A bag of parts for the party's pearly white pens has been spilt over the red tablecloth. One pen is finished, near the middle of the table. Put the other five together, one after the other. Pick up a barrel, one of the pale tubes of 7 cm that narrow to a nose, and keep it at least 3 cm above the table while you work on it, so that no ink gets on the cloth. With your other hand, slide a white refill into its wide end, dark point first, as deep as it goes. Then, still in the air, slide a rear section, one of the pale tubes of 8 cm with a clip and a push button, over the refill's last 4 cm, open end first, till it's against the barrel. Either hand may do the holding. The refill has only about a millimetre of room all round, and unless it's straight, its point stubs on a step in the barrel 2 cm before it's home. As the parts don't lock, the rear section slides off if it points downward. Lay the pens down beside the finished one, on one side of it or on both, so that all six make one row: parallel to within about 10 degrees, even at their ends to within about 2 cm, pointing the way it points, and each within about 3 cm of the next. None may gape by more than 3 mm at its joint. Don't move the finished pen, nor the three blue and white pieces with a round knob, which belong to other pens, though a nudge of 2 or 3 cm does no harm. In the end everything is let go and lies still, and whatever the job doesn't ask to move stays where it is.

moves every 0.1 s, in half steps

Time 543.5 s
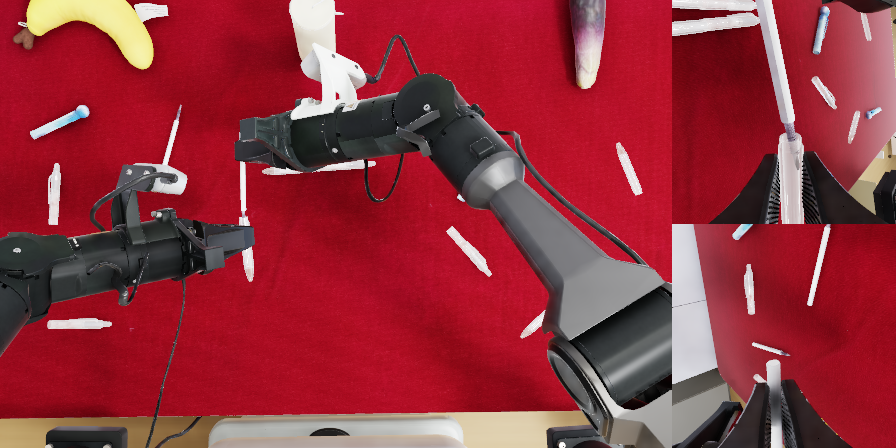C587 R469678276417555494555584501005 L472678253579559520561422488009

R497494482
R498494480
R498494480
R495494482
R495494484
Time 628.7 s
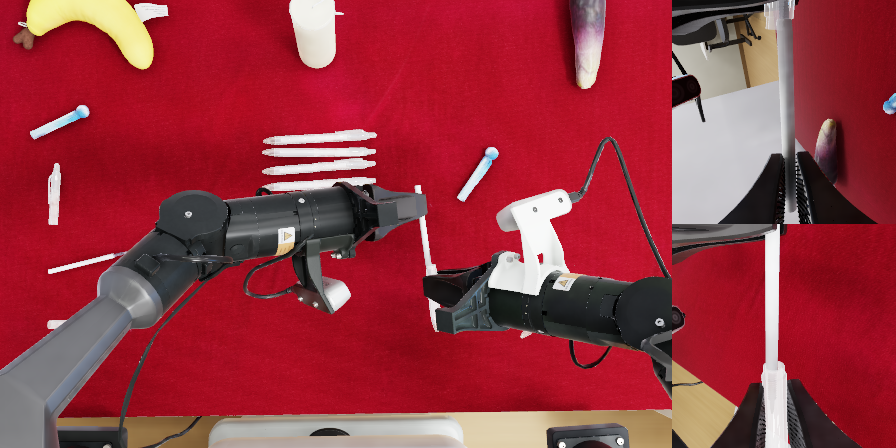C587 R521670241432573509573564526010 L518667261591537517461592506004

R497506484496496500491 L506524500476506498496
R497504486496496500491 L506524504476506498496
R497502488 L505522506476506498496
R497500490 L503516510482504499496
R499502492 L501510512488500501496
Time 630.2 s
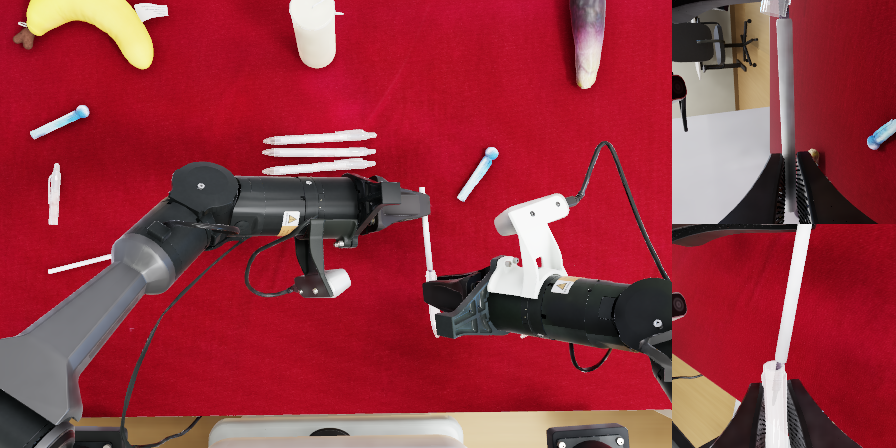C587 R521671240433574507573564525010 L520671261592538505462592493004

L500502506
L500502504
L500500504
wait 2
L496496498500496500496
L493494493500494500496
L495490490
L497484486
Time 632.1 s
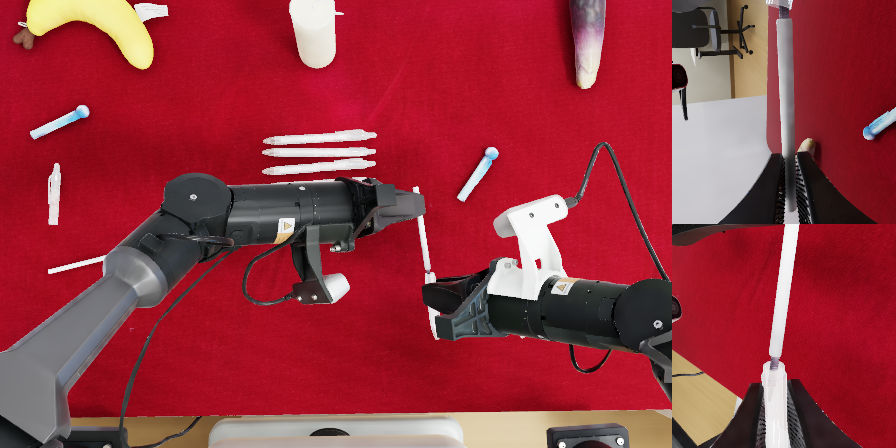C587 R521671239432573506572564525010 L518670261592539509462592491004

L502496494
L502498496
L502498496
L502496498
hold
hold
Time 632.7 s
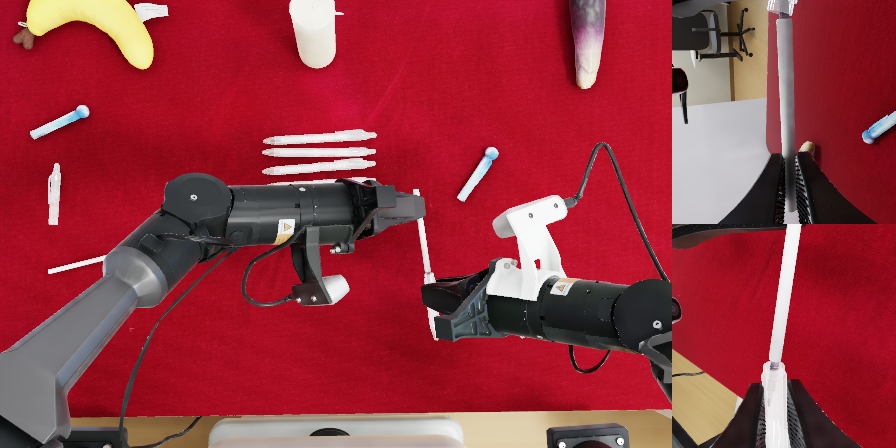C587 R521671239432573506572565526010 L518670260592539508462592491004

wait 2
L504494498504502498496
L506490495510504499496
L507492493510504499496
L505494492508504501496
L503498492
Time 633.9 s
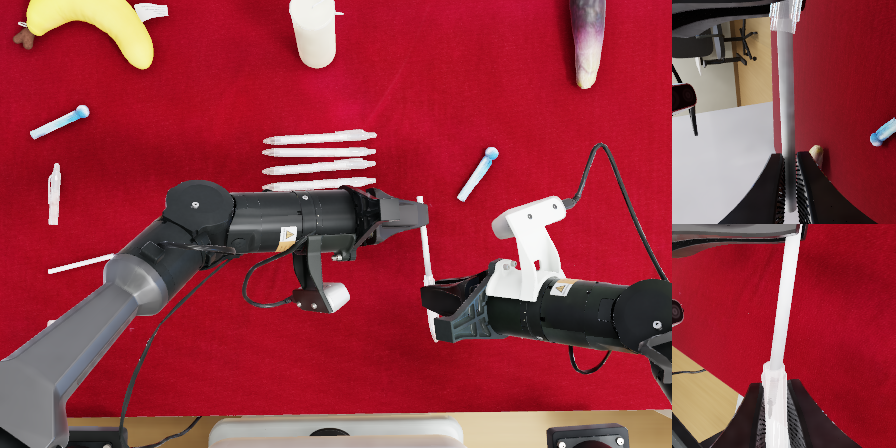C587 R521671238432573505572565526010 L519669258592539508462592496004

L503502484
L503502488
L505502490
L505502490
L505502490
L505502490
L505502490
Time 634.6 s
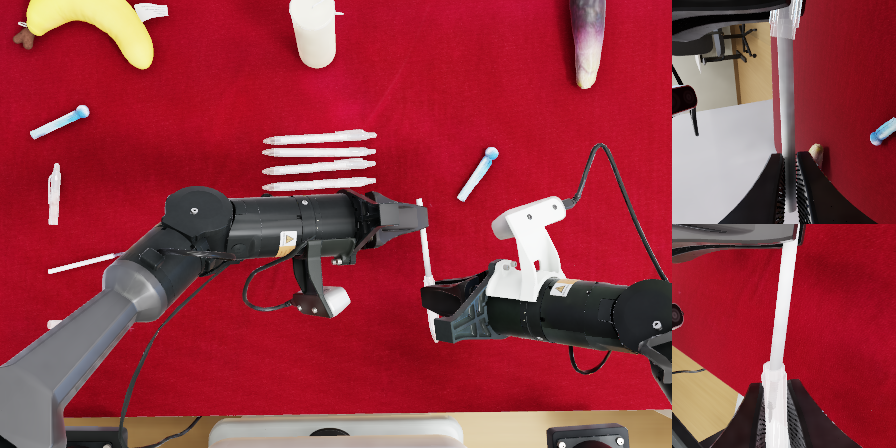C587 R521671238432573505572565526010 L519669258592539509461592497004

L505502492
L503502492
L502500494
L502500494
L502500494
L502500494
L502500496
L502500496
L502500496
L502498496
L498498496508498501496
L494496498516496501496
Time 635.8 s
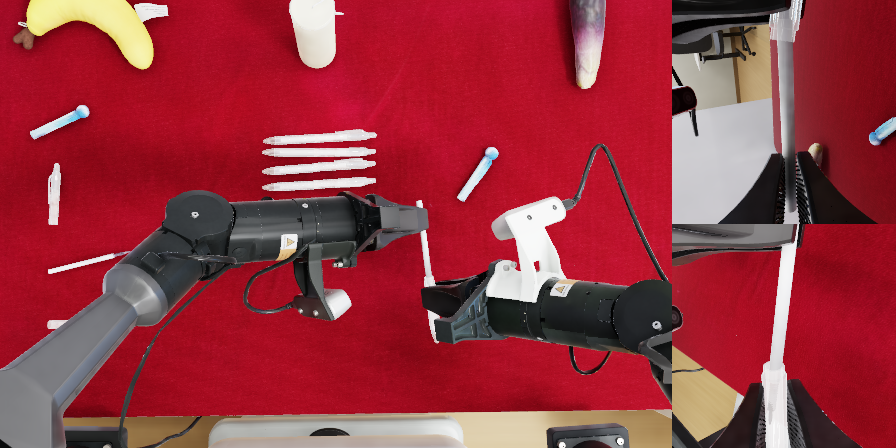C587 R521671238432573505572565526010 L519669257592539510461592498004

L495494494522496502496
L496494498522498504496
L496494500522496504496
L496494500520496504496
L494496500518496503496
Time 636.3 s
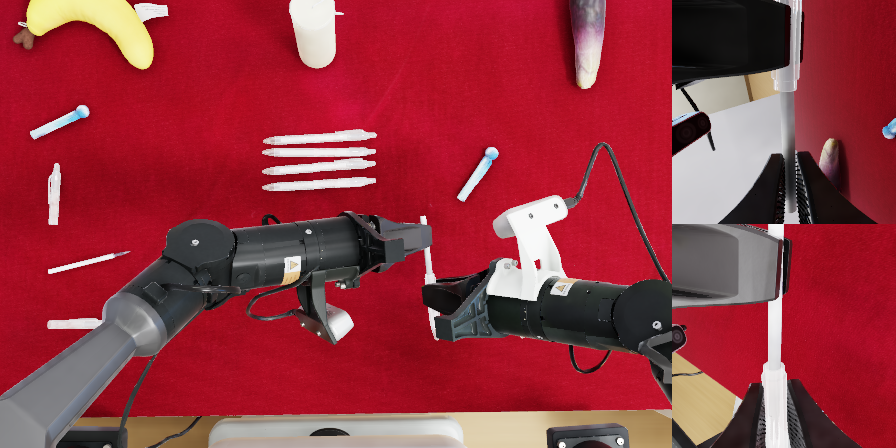C587 R521671239433574506572564526010 L520668253591538514460591509005

L494498504514494503496
R498500496 L494500502510494503496
L494504498506496502496
R498500494 L494504500504496502496
R499502492 L489500511504492502496
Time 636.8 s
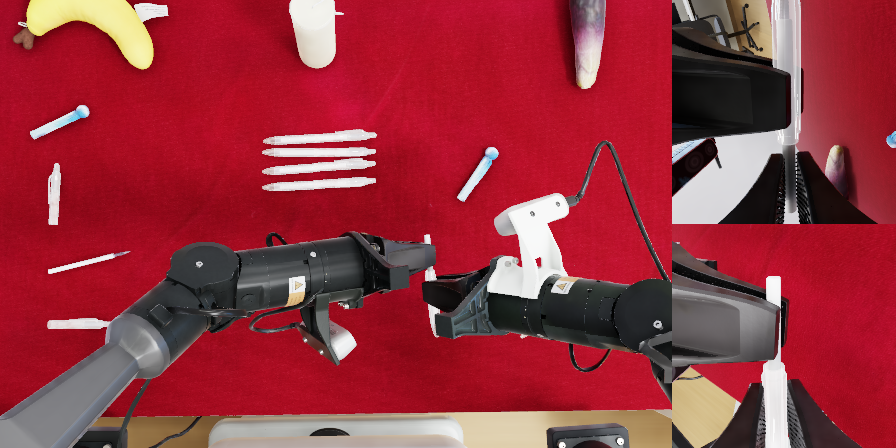C587 R521671240432573507572564526010 L521669248591538514460591514004

R499502492 L489500517504492502496
R498502494 L491502515504492502496
R498502496 L491502511504494502496
R498502496 L491504511502494502496
L493504507502494502496
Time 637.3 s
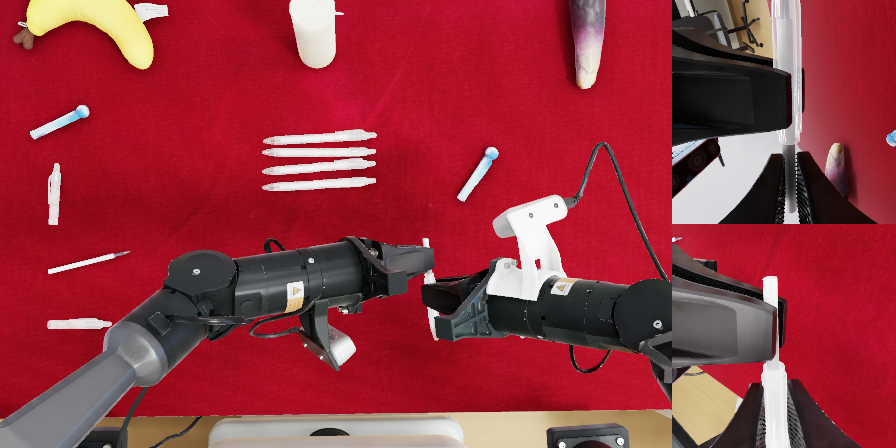C587 R521671239432573506572565526010 L520668248591538516460591514004

L494506504502494502496
L496506500
L496506500
L498506502
R500498504 L498504504
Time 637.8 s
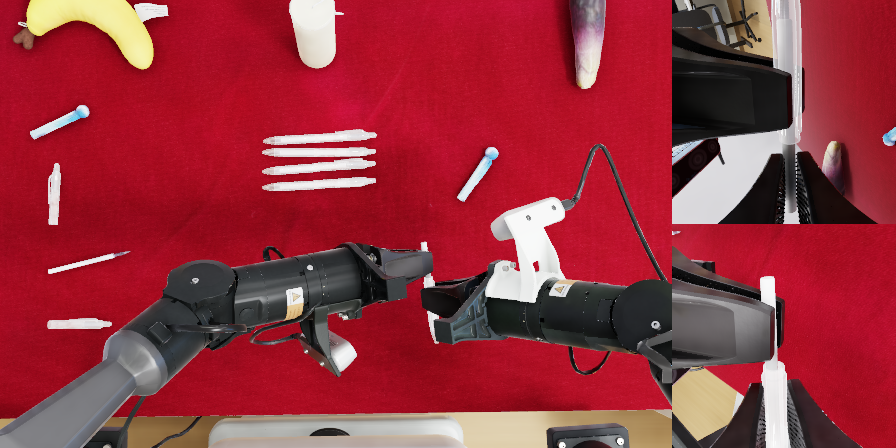C587 R521671238432574504572565526010 L520669247591538518460591513004

R500498506 L498504504
R500498506 L498504504
R500498504 L498504506
R500498504 L498504504
R500498504 L498502504
R500498504 L498504504
R500498504 L498504504
R502498504 L498502504
R502498504 L498502504
L498502504
L498502502
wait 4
L497500508
L497500514
L497500512500500500522
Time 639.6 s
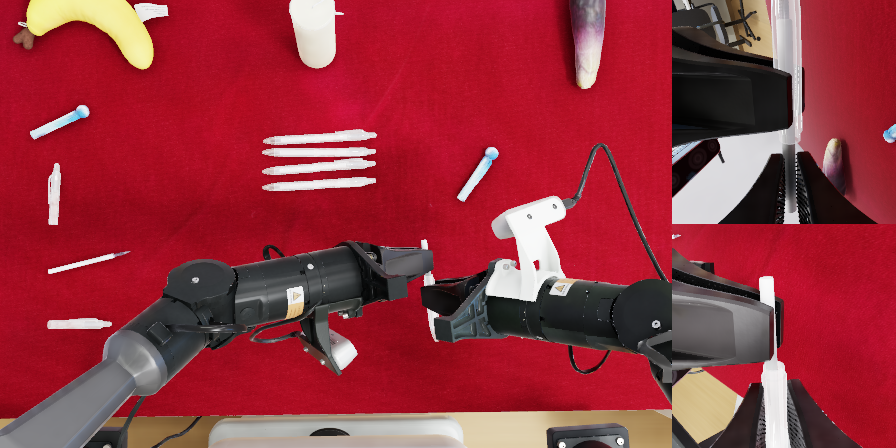C587 R521671239432573505572565526010 L520668247591538519459590514004

L497500512500500500522
R500502496 L497502510498500500515
R497506482496494500491 L497500514
R497504482496494500491 L497500514
R497504482496494500491 L497500514
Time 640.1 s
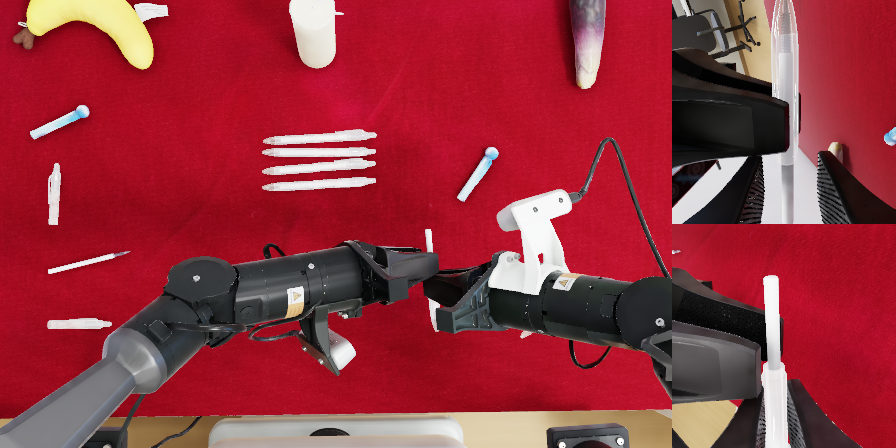C587 R521670241432573509573564525010 L520668247591539517459590515024

R497506484496494500491 L497500512
R499506486496494500491 L475492508
R499504488 L454484502
R499504490 L443486513502490502500
R501506492 L442488525504484504500
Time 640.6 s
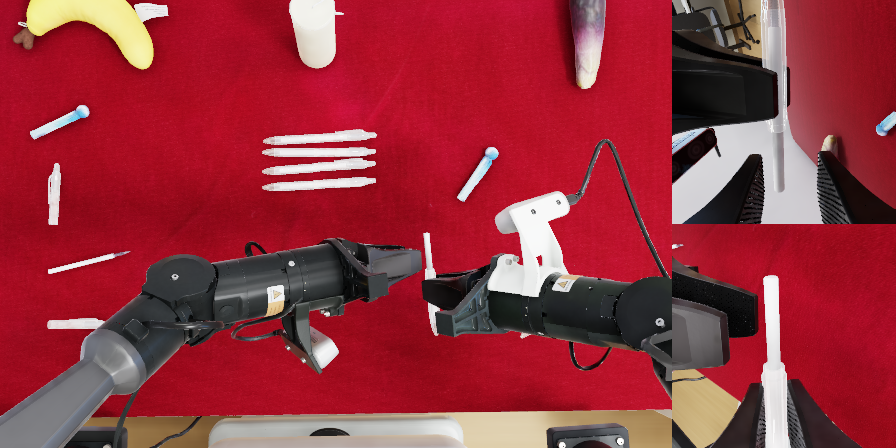C587 R521670240432573507572565525010 L516668247591539517459590514024

R498494500497506508491 L438496545504474506500
R496480506499512514491 L433502561503468510500
R493472509499514518491 L435506561503468510500
R492464521500518522491 L431508563501466512500
R494464528500520526491 L427510562501464512500
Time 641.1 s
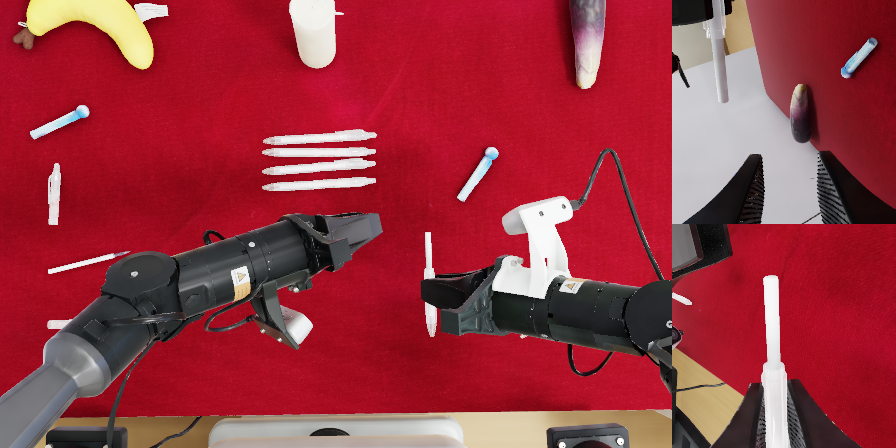C587 R520668241427567510568571520010 L504668258584543534452587507024

R495466532500522526491 L425512560501464512500
R497472532502516520491 L419514558501464514500
R498478530503510514491 L415514553499464514500
R500484528501508508491 L416514549499464514500
R500488522500506506491 L412516545497464514500
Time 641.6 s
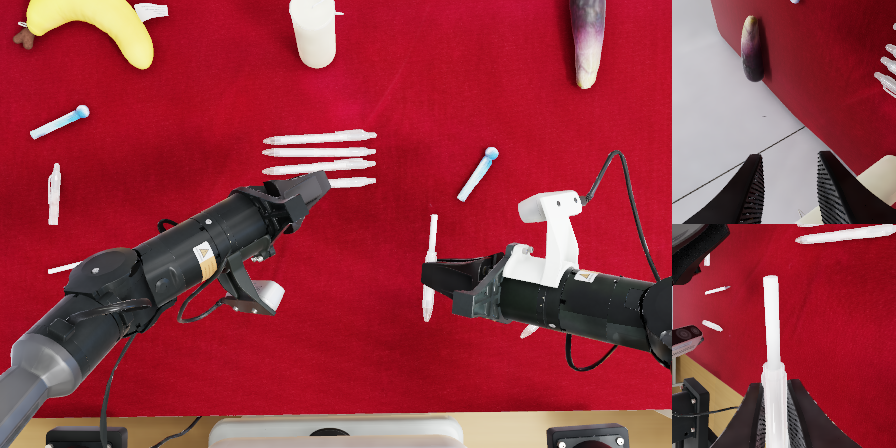C587 R520665245422560516562577515010 L491670267572549549445584497024

R499486518502504504491 L408518541495464514500
R499486514 L411518537495466514500
R499486514 L407520531493466515500
R499488514 L404520526493464515500
R499488514 L406520522491466513500
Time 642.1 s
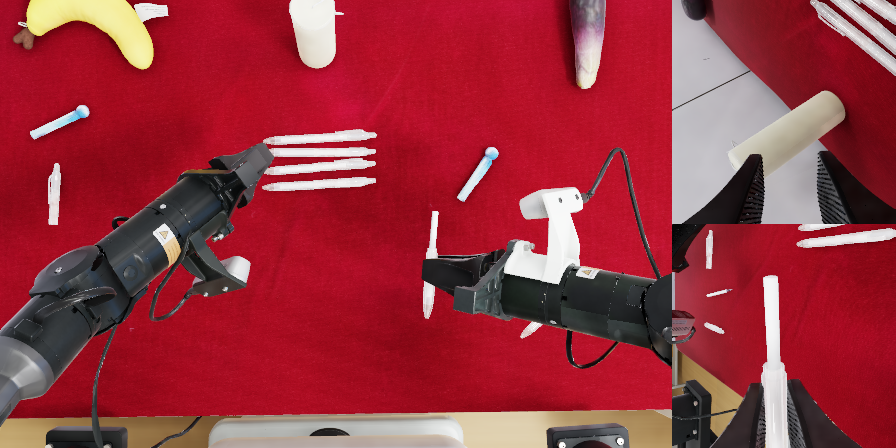C587 R520664246421559516561578514010 L473674275554557562440578481024

R499490512 L404522516491466513500
R500494506 L401522510489466513500
R500498504 L405522504489466513500
L404524498487466515500
L402526494485466515500
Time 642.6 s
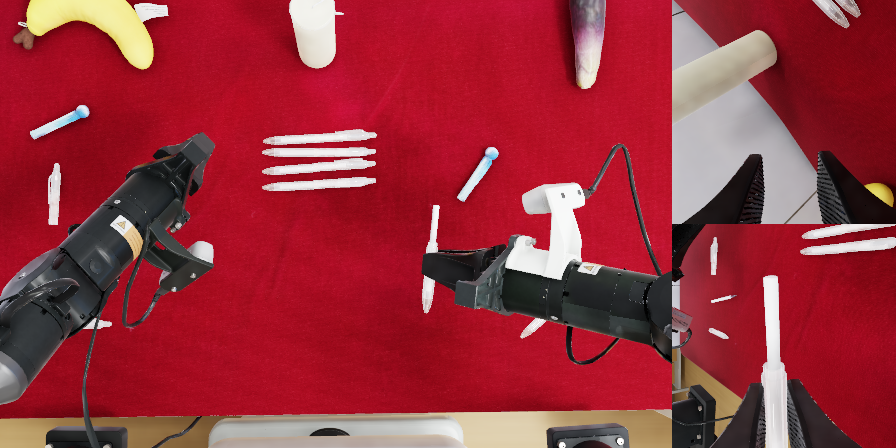C587 R519664247421559517561578514010 L456679277535565567440571463024

L406524490485468513500
L407526482483468513500
L406528476481466511500
L412526475481468509500
L412528467479468508500
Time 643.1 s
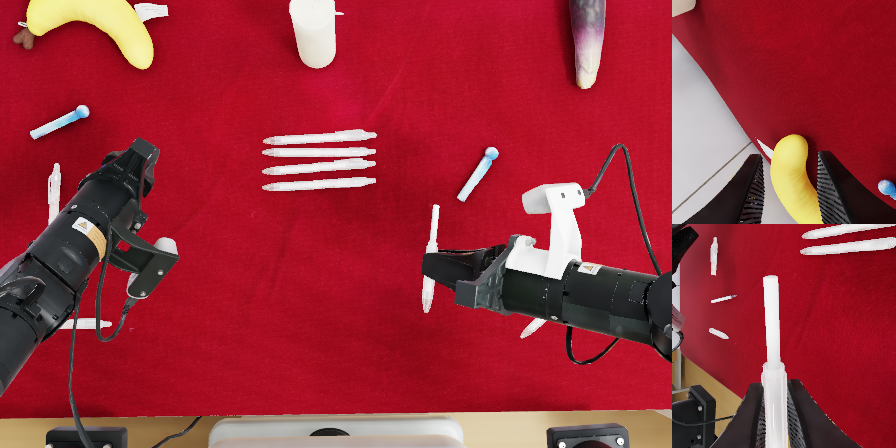C587 R519664247421559517561578514010 L440684275517574565443562445024

L413528461477468508500
L419528459477470508500
L422528451475472508500
L422530444473470506500
L432528444476474504500
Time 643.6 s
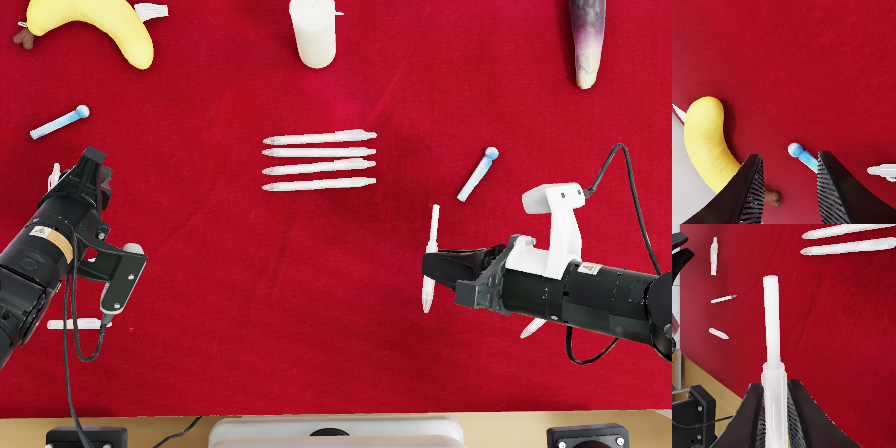C587 R519664247421559517561578514010 L425689268502583556454551427024

L435530437474472504500
L437530431472472504500
L445526433474474502500
L450528426472474500500
L453528418470474498500
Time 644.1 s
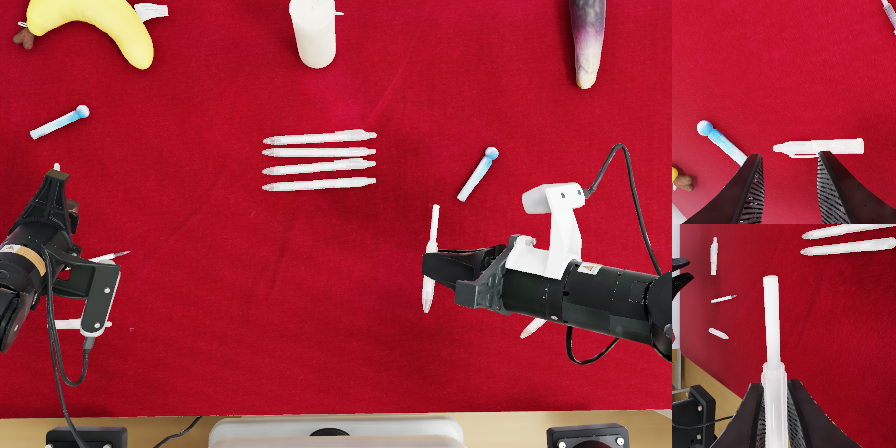C587 R519664247421559517561578514010 L414693257493590542467538414024

L462524425472476498500
L466526419468476495500
L471526411466474493500
L478522420472478494500
L485522412471478492500
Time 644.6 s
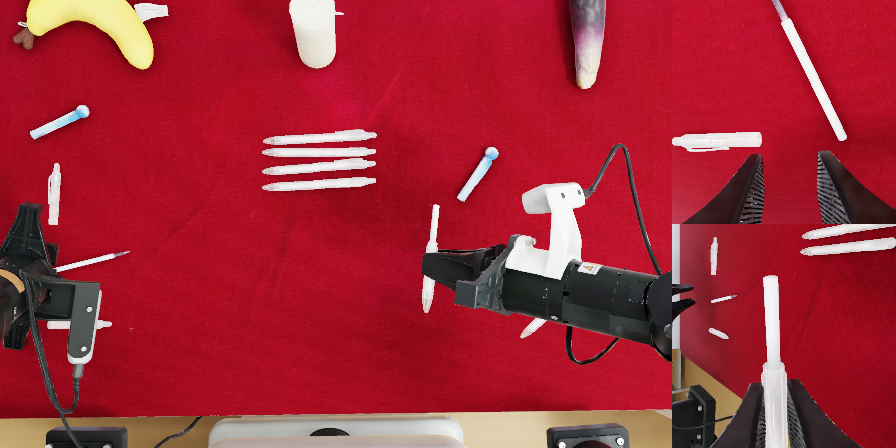C587 R519664247421559517561578514010 L408698244490596525482523404024

L491522413471478490500
L494520421473480488500
L500518426473484488500
L503516434477486488500
L507516440479488490500
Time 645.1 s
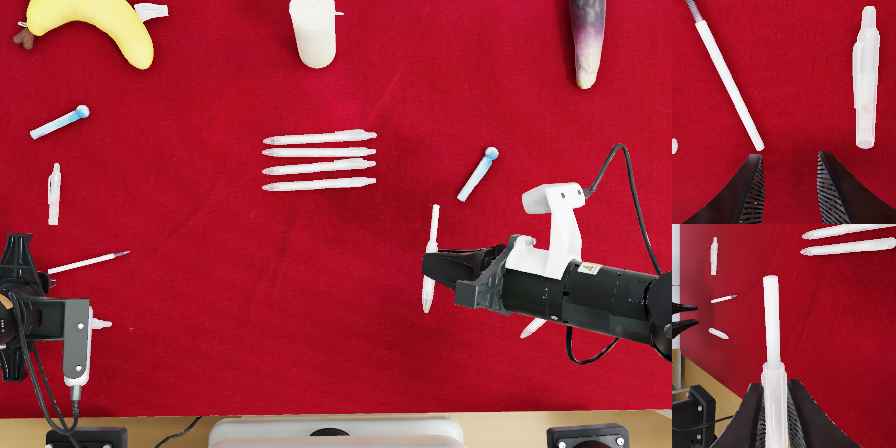C587 R519664247421559517561578514010 L407701233494599511495511401024

L506514446483490491500
L508512452485492493500
L507508460487494493500
L509510465486496495500
L509512467488496495500
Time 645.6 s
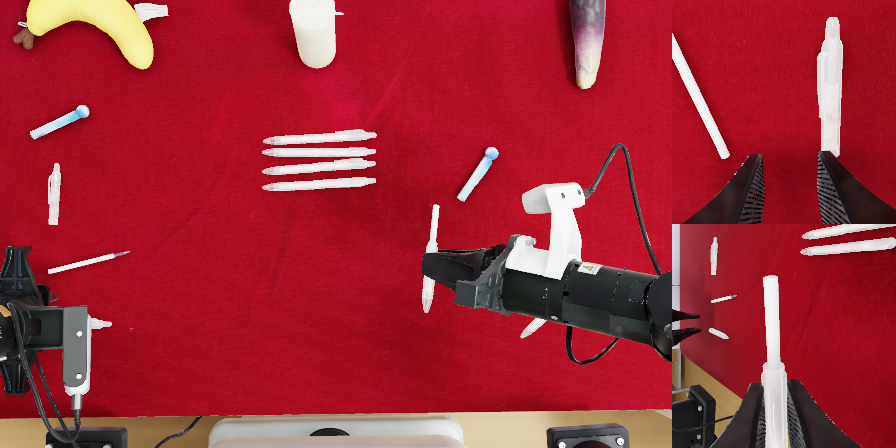C587 R519664247421559517561578514010 L407702229496600506500506400024

L509516465487496493500
L509518465487496493500
L509516469489496493500
L508512473490498495500
L506508478492498497500
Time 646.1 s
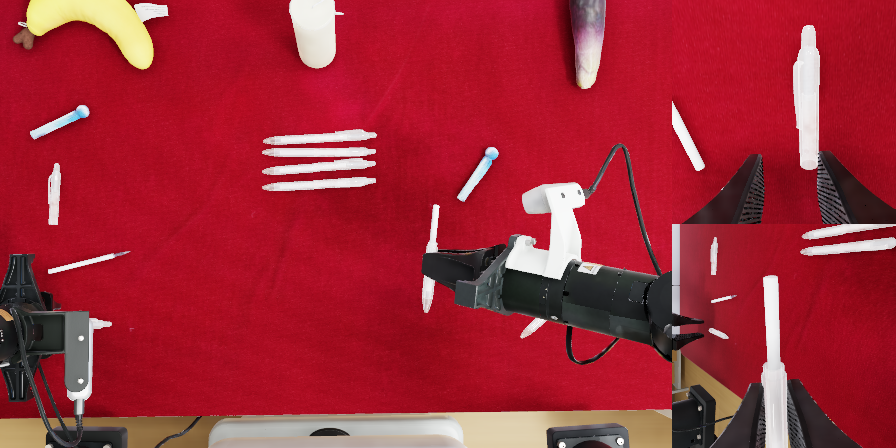C587 R519664247421559517561578514010 L407704226498600502502502400024

L506506480494498498500
L506506480494500498500
L506506480494500498500
L505504486494500498500
L503502492
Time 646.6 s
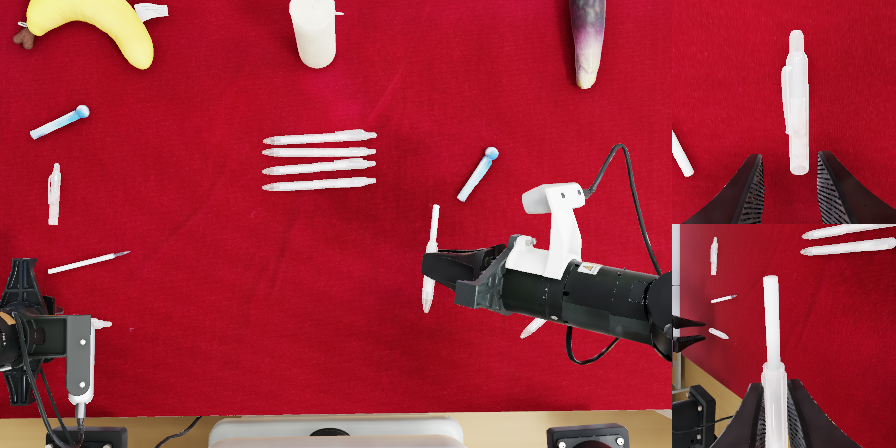C587 R519664247421559517561578514010 L408705225499600501502501400024

L502500494
L500500494
L500500496
hold
hold
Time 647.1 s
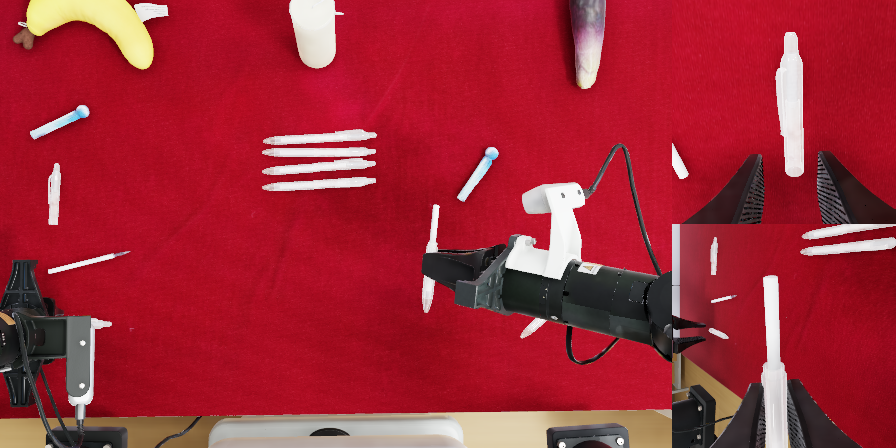C587 R519664247421559517561578514010 L408705224499600500502500400024

hold
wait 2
L500512498
L500524496
L500534496500498500500
L500536498
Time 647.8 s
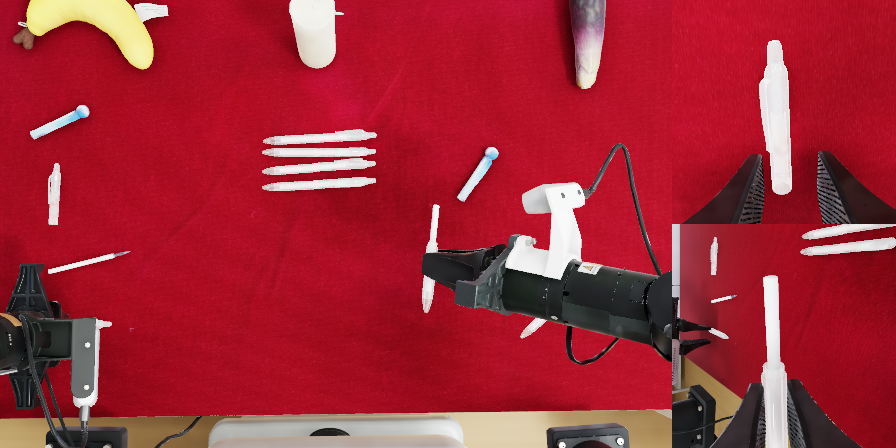C587 R519664247421558517561578514010 L409708222500600497502497400024

L498532502
L498528504
L496522504
L496516504
L496508504
